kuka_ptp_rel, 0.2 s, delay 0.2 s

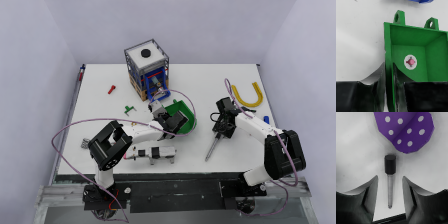R joints 17 87 51 -41 11 47, 260 -236 51, 28 -12 -95, -52 -85 -4, 40. L joints -54 106 64 -19 -47 -78, 330 39 73, 79 17 -59, 44 -83 35, 10. Camera -169 60 981, 52 -3 -86, -3 -100 2

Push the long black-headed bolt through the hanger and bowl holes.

R: GRIP(40.7)
L: PTP_REL {A1 0.01, A2 -0.04, A3 -0.18, A4 0.56, A5 -0.11, A6 0.54}
L: GRIP(0.0)
